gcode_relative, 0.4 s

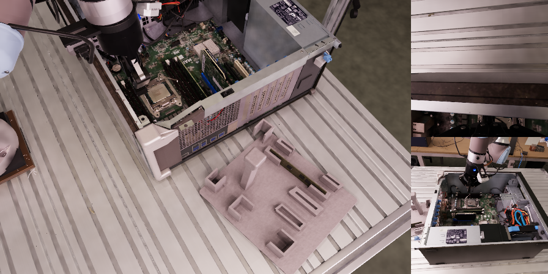R 335 -78 90, 1 -17 -99, 0 99 -17, 0. Camera 251 -465 617, 24 38 -89, 86 -52 1

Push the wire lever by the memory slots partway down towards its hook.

G91 G1 X0.1 Y11.5 Z-28.6
